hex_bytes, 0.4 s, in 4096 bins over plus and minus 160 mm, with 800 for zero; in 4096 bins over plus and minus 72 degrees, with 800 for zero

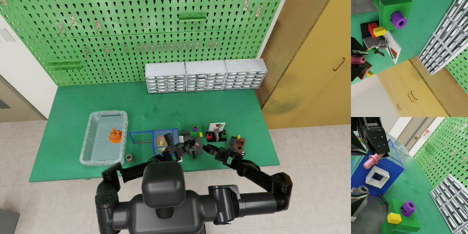R 190 1239 540, -79 25 56, 54 72 44, 55. L 102 1216 569, 74 25 63, 54 -78 -32, 12. Camera 1425, -1 85 53, 100 1 0

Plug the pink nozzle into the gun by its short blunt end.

8079738857677105257807B07728B0930775B73FFF
